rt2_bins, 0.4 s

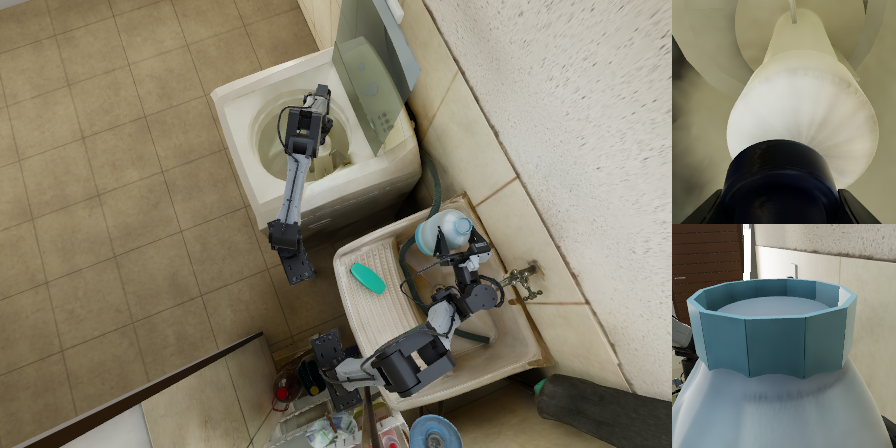R 424 52 376, 17 98 5, 99 -17 -3, 76. L 249 605 -38, -3 -5 -100, 76 64 -6, 45. Camera 80 9 1233, 8 19 -98, 93 -37 0

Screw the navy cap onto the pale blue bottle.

0 128 128 128 128 128 128 151 126 125 174 129 128 128 165
